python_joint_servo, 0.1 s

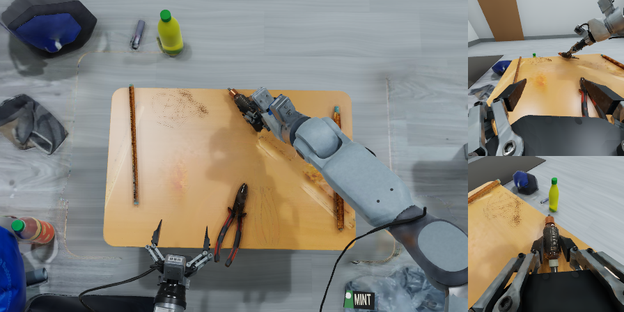R joints 14 80 -78 47 89 -20 -7, 737 89 24, 50 51 -70, 71 -70 0, 31. L joints 101 -75 -33 -128 -13 14 0, 425 223 110, 96 -11 -26, -12 -99 -1, 101. Camera 296 116 1365, 22 0 -98, 2 -100 1
right.servo_j([0.244, 1.404, -1.353, 0.815, 1.550, -0.346, -0.127])
right.gripper.move(0.031)
left.servo_j([1.761, -1.301, -0.578, -2.235, -0.229, 0.241, -0.006])
left.gripper.move(0.101)

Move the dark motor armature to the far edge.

right.servo_j([0.242, 1.406, -1.354, 0.817, 1.555, -0.353, -0.112])
right.gripper.move(0.051)
